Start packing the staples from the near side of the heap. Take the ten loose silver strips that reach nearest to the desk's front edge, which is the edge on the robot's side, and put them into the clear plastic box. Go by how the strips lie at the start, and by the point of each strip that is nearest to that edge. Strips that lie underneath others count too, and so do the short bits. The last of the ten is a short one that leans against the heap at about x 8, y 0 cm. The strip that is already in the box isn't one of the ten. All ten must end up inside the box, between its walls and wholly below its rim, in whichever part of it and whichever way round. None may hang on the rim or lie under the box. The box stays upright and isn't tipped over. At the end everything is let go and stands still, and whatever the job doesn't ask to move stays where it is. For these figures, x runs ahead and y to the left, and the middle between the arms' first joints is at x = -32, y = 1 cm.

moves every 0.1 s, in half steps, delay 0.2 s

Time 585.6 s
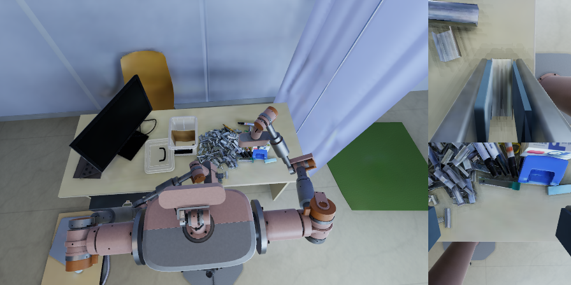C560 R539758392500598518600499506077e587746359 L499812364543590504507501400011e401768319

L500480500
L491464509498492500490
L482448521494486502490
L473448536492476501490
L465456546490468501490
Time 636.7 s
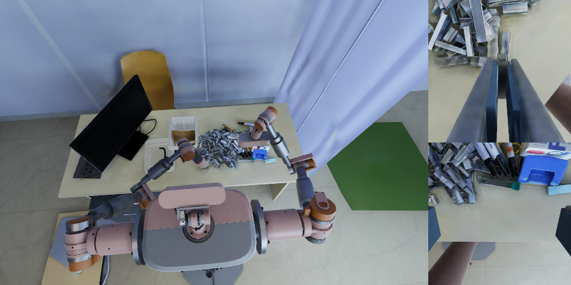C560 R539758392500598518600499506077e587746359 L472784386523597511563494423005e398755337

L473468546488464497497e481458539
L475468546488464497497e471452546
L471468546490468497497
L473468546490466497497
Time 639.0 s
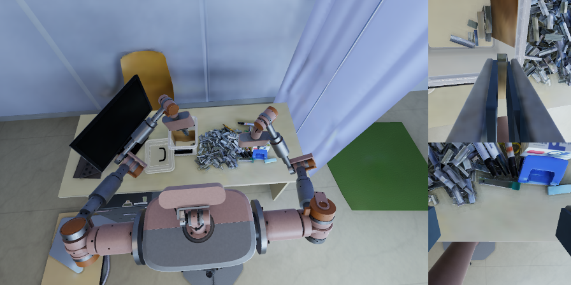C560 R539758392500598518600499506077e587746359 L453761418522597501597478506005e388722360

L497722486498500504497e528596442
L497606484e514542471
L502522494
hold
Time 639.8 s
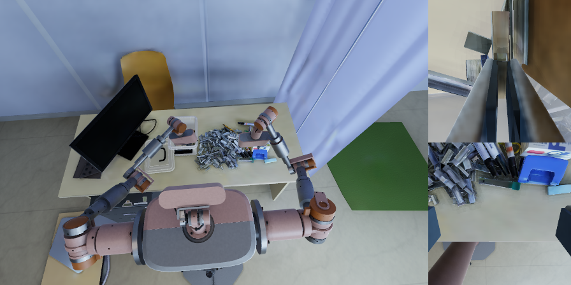C560 R539758392500598518600499506077e587746359 L453804419522598501597478506005e393741349

L500488500
L498478500e473480516
L500454500e466468524
L496434502
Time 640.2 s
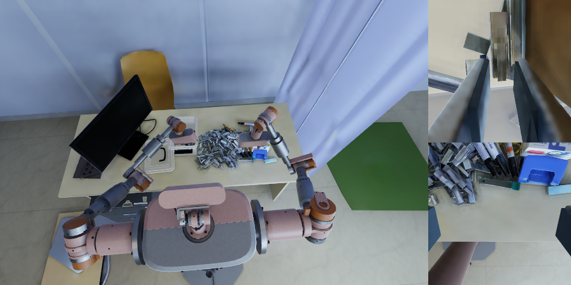C560 R539758392500598518600499506077e587746359 L453802419523597500597477505015e393740350

L498412502
L500404502
L494400496506502504500e472454526
L489402489511500509500e464456523
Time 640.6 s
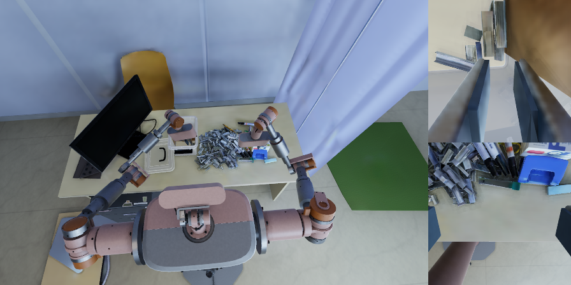C560 R539758392500598518600499506077e587746359 L453788419523597500597477504015e388734354

L483412483517502513540
L481426481517502517540
L489448485513502511540
L493468491508502507524
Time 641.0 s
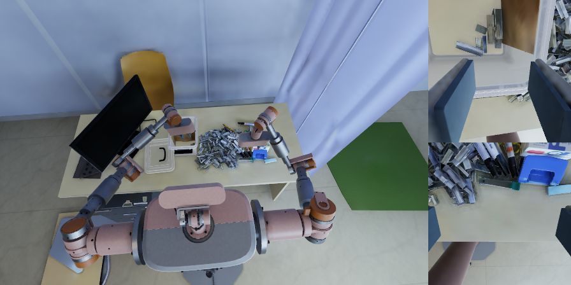C560 R539758392500598518600499506077e587746359 L451769416515598509599484504044e384727358

L496484496504502504509
L500496498
hold
hold
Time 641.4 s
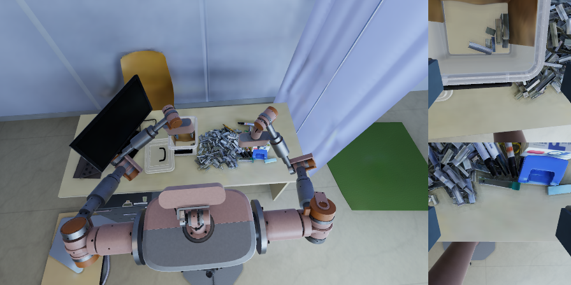C560 R539758392500598518600499506077e587746359 L450763414511598514599489502078e383725359

hold
hold
hold
hold
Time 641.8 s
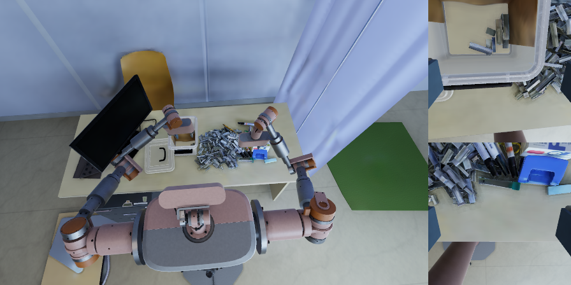C560 R539758392500598518600499506077e587746359 L450763414510598514599489502078e383725359

hold
hold
hold
hold
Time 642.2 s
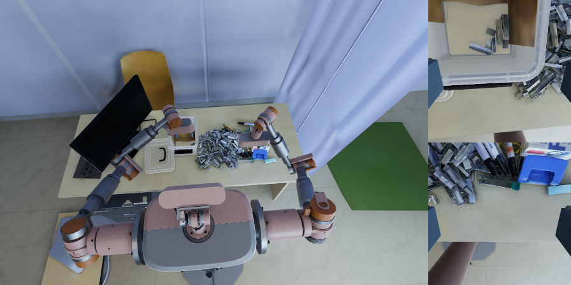C560 R539758392500598518600499506077e587746359 L450763414510598514599489502078e383725359

hold
hold
hold
hold
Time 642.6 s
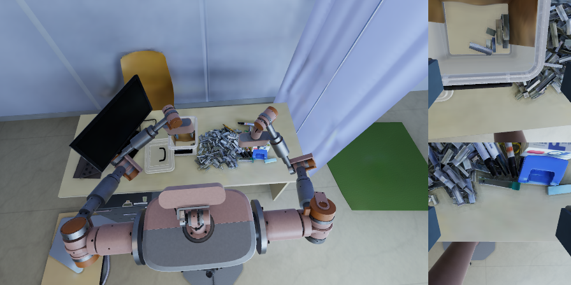C560 R539758392500598518600499506077e587746359 L450763414510598514599489502078e383725359

done
